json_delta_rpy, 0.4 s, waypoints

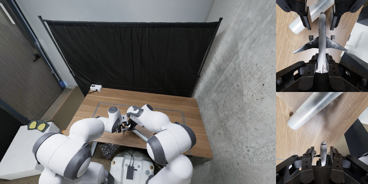R 400 46 142, -16 53 -83, -95 -31 -1, 37. L 372 122 139, 2 -7 -100, -95 -31 0, 16. Camera -90 -57 1151, 69 4 -72, 9 -100 3

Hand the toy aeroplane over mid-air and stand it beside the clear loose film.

{"right": {"position": {"x": -2.4, "y": -2.4, "z": -1.1}, "rotation": {"roll": -0.1, "pitch": 0.3, "yaw": -0.1}}, "left": {"rotation": {"roll": 0.0, "pitch": 0.1, "yaw": -0.1}, "grip": 0.01}}
